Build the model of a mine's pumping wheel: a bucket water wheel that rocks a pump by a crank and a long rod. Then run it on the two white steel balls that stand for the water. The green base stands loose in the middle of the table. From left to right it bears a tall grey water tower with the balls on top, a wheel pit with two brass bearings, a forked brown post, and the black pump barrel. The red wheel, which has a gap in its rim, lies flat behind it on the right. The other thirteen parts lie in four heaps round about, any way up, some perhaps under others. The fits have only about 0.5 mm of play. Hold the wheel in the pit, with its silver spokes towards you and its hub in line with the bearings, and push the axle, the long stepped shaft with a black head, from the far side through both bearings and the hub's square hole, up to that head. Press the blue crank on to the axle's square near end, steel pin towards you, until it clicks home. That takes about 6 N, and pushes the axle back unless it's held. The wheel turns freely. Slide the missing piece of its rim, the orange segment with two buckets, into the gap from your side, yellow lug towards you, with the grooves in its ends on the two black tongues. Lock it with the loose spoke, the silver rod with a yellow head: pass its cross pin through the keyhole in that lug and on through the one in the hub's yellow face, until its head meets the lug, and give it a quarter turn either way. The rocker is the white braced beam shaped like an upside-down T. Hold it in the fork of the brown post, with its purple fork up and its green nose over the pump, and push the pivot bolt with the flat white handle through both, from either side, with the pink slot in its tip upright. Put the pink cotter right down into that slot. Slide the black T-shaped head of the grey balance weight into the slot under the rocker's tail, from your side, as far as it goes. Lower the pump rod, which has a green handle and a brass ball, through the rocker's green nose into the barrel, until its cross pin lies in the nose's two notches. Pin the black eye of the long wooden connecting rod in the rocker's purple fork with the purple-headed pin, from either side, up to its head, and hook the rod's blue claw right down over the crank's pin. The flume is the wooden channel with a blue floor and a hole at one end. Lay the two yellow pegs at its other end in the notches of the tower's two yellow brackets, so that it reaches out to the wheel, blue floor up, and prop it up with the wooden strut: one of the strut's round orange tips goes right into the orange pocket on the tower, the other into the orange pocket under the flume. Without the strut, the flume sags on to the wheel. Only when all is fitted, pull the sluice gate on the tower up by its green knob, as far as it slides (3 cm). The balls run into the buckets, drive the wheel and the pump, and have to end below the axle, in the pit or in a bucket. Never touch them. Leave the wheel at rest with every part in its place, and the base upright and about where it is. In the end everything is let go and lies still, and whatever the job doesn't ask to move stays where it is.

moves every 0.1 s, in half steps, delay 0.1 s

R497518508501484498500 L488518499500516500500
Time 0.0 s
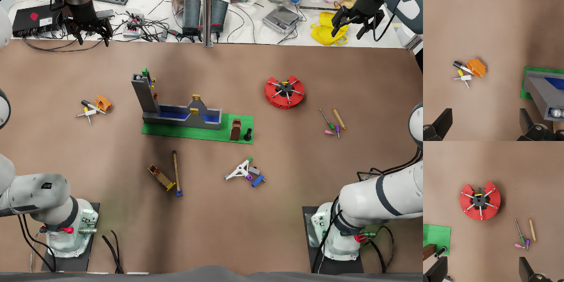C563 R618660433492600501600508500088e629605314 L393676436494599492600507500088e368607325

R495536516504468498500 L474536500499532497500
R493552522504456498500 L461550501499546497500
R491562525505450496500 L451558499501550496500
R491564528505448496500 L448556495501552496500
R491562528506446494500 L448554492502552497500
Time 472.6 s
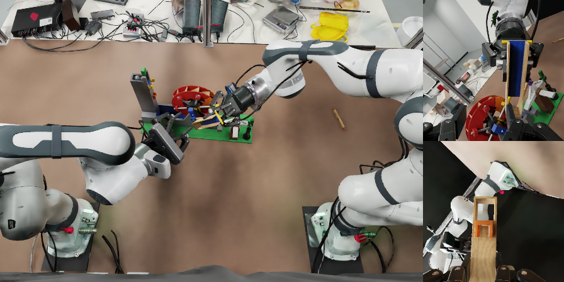C563 R497683359420511441553557438031e620609326 L480681360553531579556557440056e345605289

R495498504 L519554479498510506500
R496502499 L519554479498510506500
R498502496 L518554481498510506500
R498502496 L514552486497508508500
L511550491499508509500
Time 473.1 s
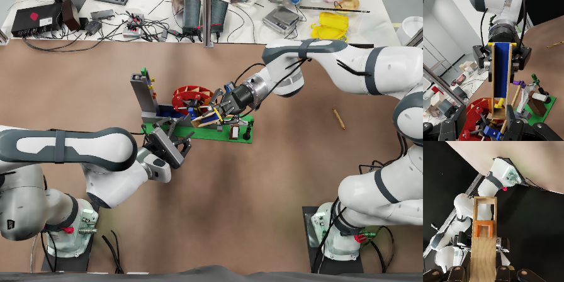C563 R496682360420507441552556436031e621610329 L482683357556530577557554438056e346605290

L510548492499508512500
L507546493499506512500
L507546493499506512500
L507546493499506512500
L508542496501506510500
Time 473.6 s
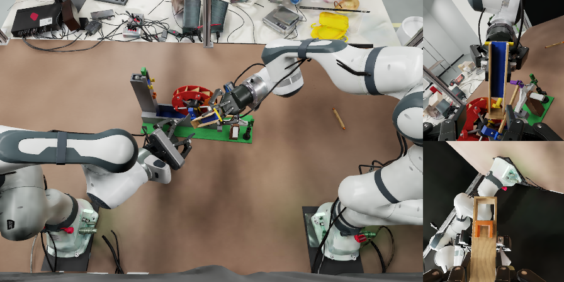C563 R496682360420507441552557436031e621611329 L483685356556531577556554437056e347605290

L507530497500504507500
L504516501
hold
L503490502
L503486502
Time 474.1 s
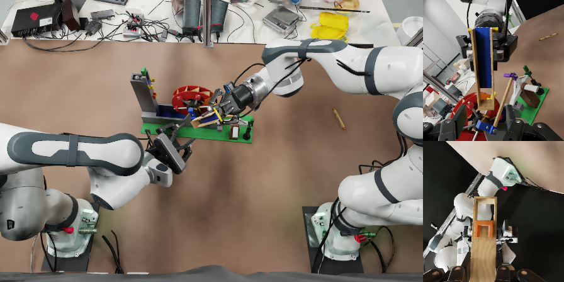C563 R496682360420507441552557436031e621611329 L483691355557534575552556436056e351604291

L502488501
L499492502
L496496502
L496498502
L496498502
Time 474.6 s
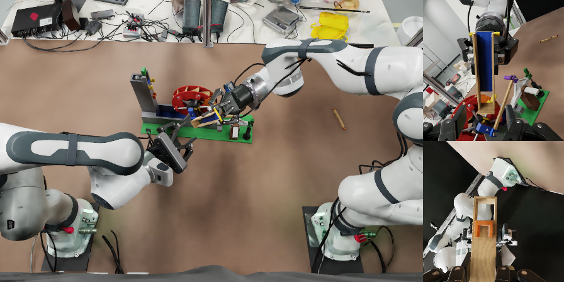C563 R496682360420508441552557437031e621610329 L484690356557533575552556436056e351604291

L497498501
L496498499
L496498499
L496498499
L496498499
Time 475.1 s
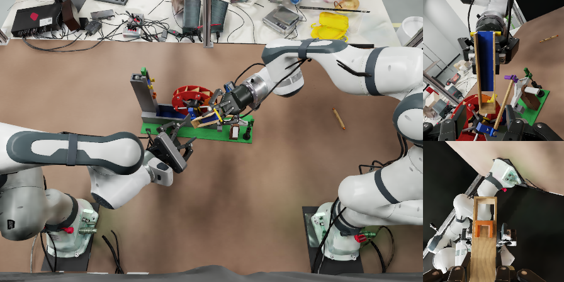C563 R496682360420509441553557437031e621610328 L484690356557533575552556436056e351604291

L497496498
L497498498
L497498498
L503502509500500500508
L511506519500500500508
L518512527500500500508
L526518534
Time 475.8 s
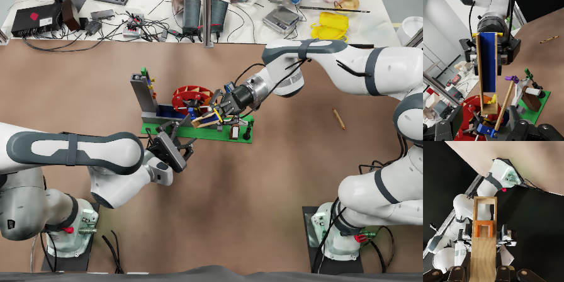C563 R496683360420509441553557437031e621610328 L484689357557532575552556436065e351604291

L533524536
L540532541495498504500
L545538544494498506500
L546540542494498506500
L541538536495498504500
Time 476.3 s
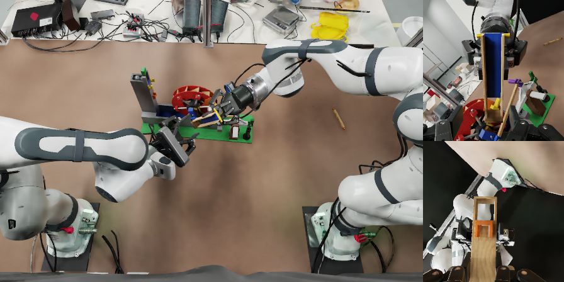C563 R496683360420509441553557437031e621610328 L486689361558531576553556437065e355603293

L537536531495498504500
L535534528
L532530528
L528526523
L525526524
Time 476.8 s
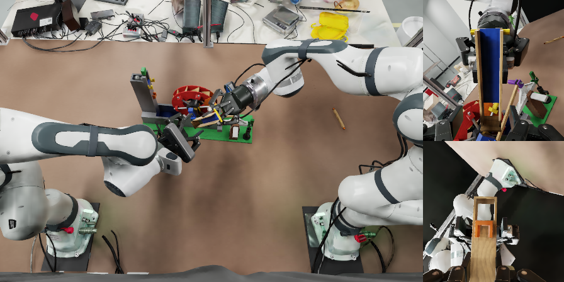C563 R496683360420509441553557437031e621610328 L490691365557532576553556436065e360603295

L525528524
L527528525
L525528524
L523528520
L521526516
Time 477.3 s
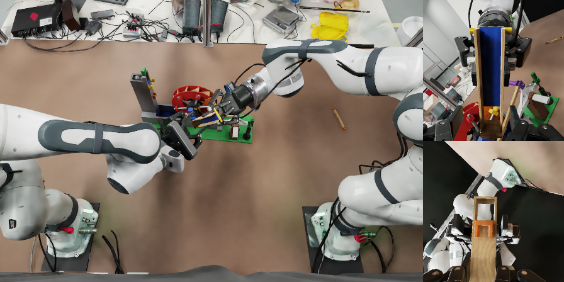C563 R496682360420508441553557437031e621610328 L491692367557532576553556436065e363602297

L520526513
L518524512
L518524512
L517522511
L514518507
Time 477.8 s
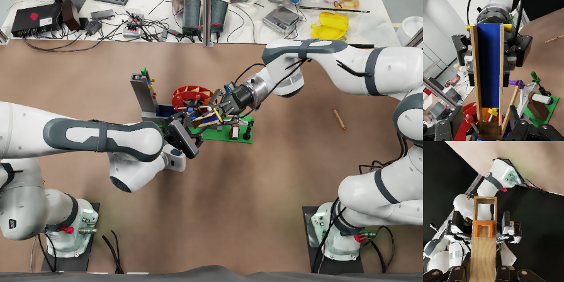C563 R496682360420508441552557437031e621610328 L492694369557533576553556436065e365602298

L510510499
L506502494
L500496493
L497492493
L495492497
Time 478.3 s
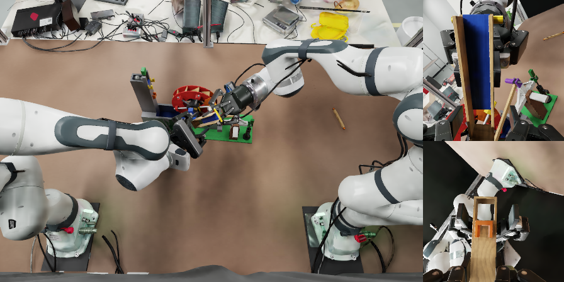C563 R496682360420508441552557437031e621610328 L495696369556535575552556435065e369603300

L493492500
L493492500
L493492500
L493492500
L494492498
L494492498
L494494498
L492498497
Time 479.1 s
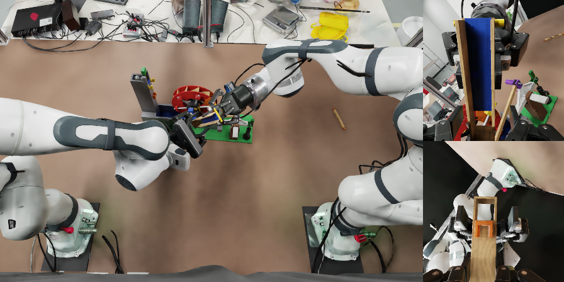C563 R496682360420508441552557437031e621610328 L495695369556534575553555435065e368603299

L492502497
L494504498
L496502499
hold
hold
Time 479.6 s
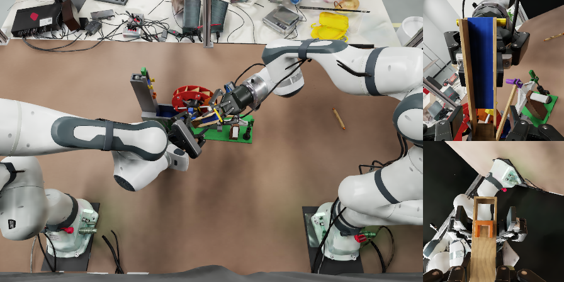C563 R496682360420508441552557437031e621610328 L494695369556534575553555436065e367603299

hold
hold
L500500500500500500460
L500500500500500500460
L500500500500500500460
L500500500500500500460
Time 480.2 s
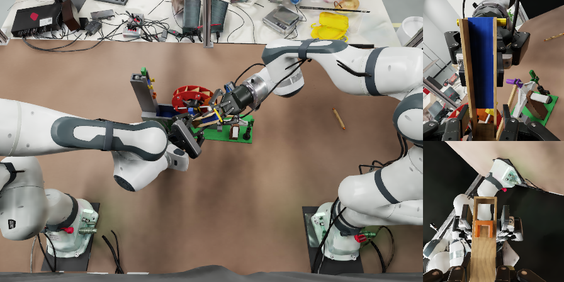C563 R496682360420508441552557437031e621610328 L494695369556534575553555436040e367603299

L501500498500502500468
L501500498500502500470
L501500498500502500470
L501500498500502500470
hold
hold
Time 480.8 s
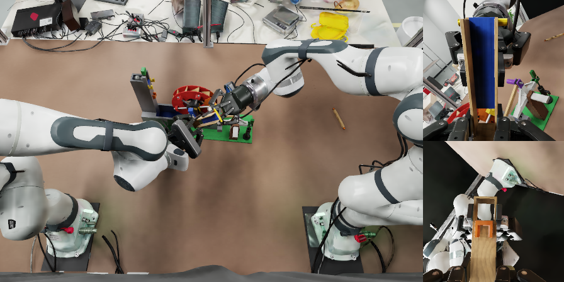C563 R496682360420508441552557437031e621610328 L494695369556534576553556436031e367603299

hold
hold
hold
hold
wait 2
R500498500500500500526
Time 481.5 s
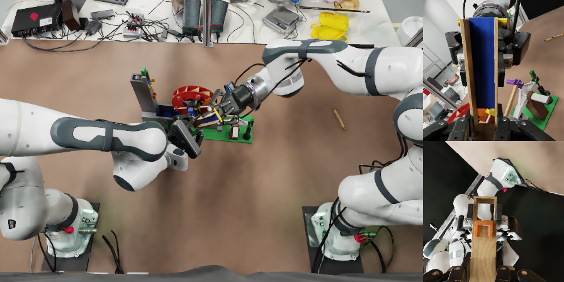C563 R496682360420508441552557437031e621610328 L494695369557533575553556436031e367603299

R500498500500500500526
R500498500500500500526
R500498500500500500518
R500500500500500500505 L499498504
L499498504
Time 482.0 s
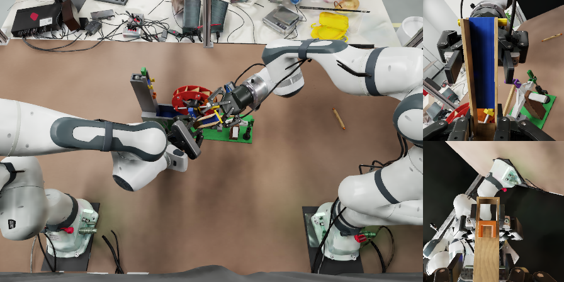C563 R496682360420508441552557437057e621610328 L494696368557534574552555435031e367603299

L499498504
L499498504
L499498504
L499498504
L499498504
L499500504
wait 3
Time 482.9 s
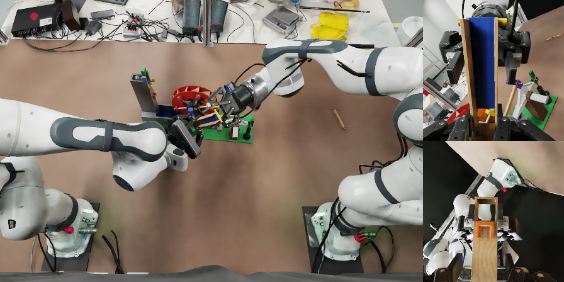C563 R496682360420509441552557437057e621610328 L494695369557533575552556435031e367603299

hold
R505500503
R512500508
R518498512
R525498517
R529498517
R534500518
R541502522
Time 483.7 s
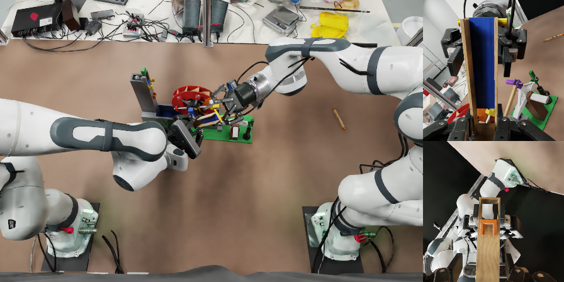C563 R499681363419507442551557435057e622610328 L494695369557533575552556435031e367603299

R548504525
R563506532503494495500
R574506537506494494500
R586516537511494491500
R589528535516494487500
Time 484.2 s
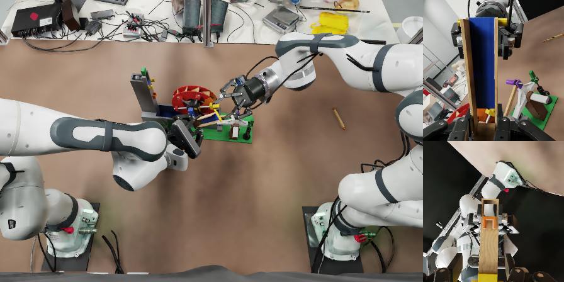C563 R508681369418507443550557436057e624610328 L494695369557533575552556435031e367603299

R589536528520494484500
R590540523523494484500
R591542519525492483500
R594546517527492482500
R574538508522494485500
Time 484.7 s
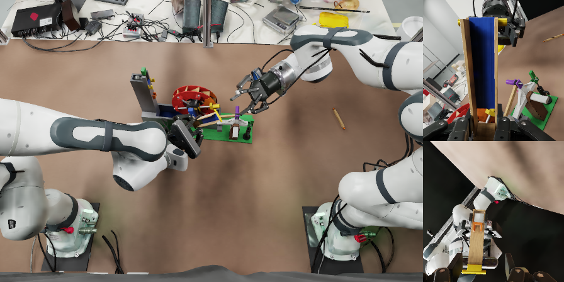C563 R523686376420520443555560442057e626609326 L494695369557533575552556435031e367603299

R577540507520494484500
R582544506521492483500
R593550511524492482500
R577540507519492486500
R580540510519492486500
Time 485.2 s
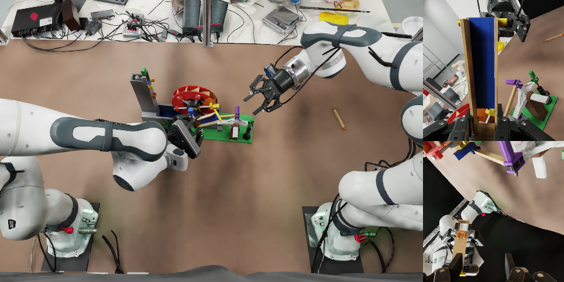C563 R536692380423533446561562451057e626607322 L494695369557533575552556435031e367603299

R583544509520492484500
R592548513521492483500
R575540509519492486500
R578542513520492484500
R582546513521492483500
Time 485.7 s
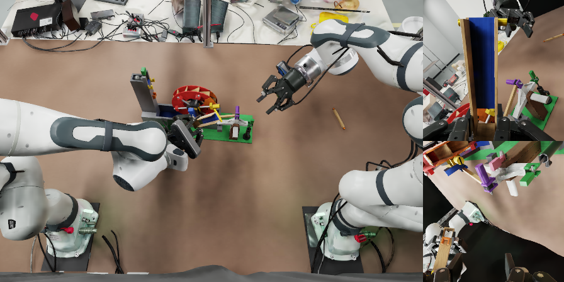C563 R549698384427544448567562458057e627607320 L494695369557533575553555435031e367603299

R592552517524492482500
R577546515520492484500
R578546516520492484488
R582550518521492483488
R591554522523490479488
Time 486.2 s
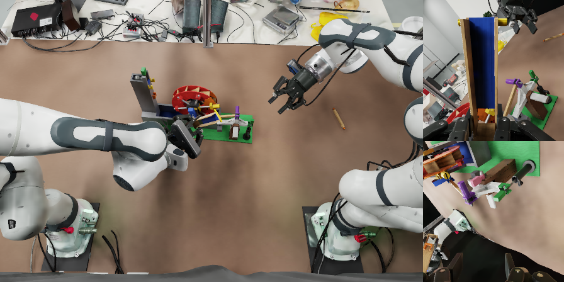C563 R562703388432554451572561467050e628606319 L494696369557534575552556435031e367603299

R576544516518492483500
R578544516520492484500
R584548517521490483500
R595554520523490479500
R577544515518490483500
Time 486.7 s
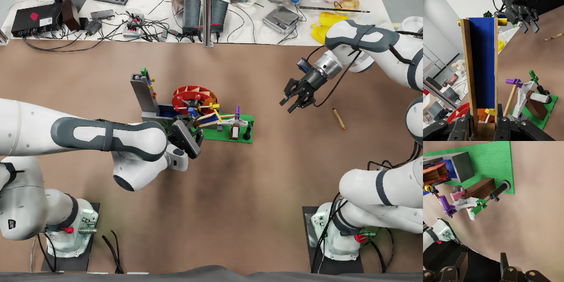C563 R575710392438565456578557475044e629606318 L494696369557534575552556435031e367603299

R578542516518490483500
R583546516519488482500
R594550521523488479500
R577542515518490483500
R579542514518490483500
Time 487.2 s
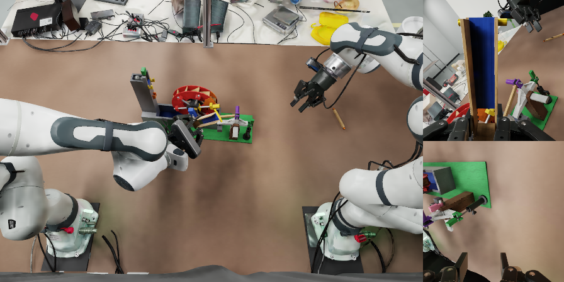C563 R589716396446575462584552484044e630606318 L494695369557534575552555435031e367603299

R585546516519488482500
R595550520520486480500
R578542513515488484500
R579542514515488484500
R583544516518486481500
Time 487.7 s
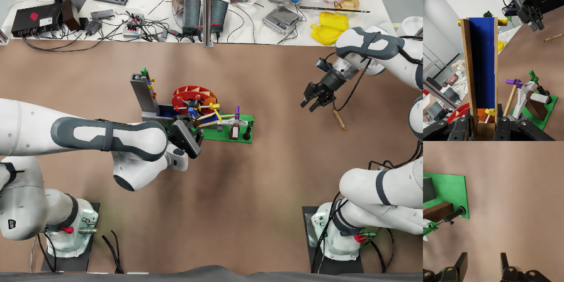C563 R602722400454583468588546491044e631606318 L494695369557534575552555435031e367603299

R592550520519486479500
R574542515514488483500
R577542515514486483500
R582546518517484482500
R592550525518484481500
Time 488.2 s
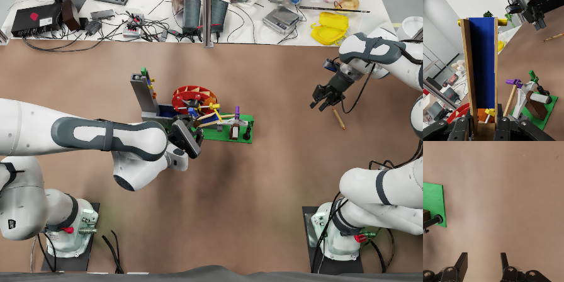C563 R615727404463590475593538499044e632606318 L494695369557534575552555435031e367603299

R573544517513486484500
R574546518513486484500
R578550523514484483500
R588556527515484481500
R571550520510486485500
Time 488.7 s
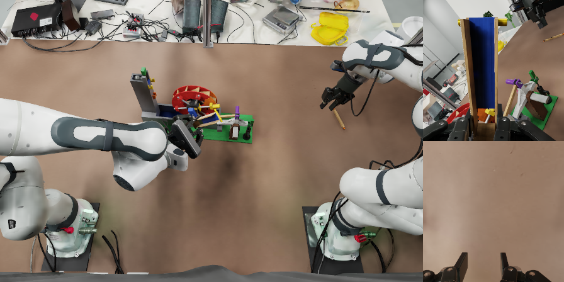C563 R629732408474595483596527506044e633606318 L494695369557534575552555435031e367603299

R571554523510484485500
R575558528511484483500
R584564532512482482500
R566558524509484487500
R567558525509484487500
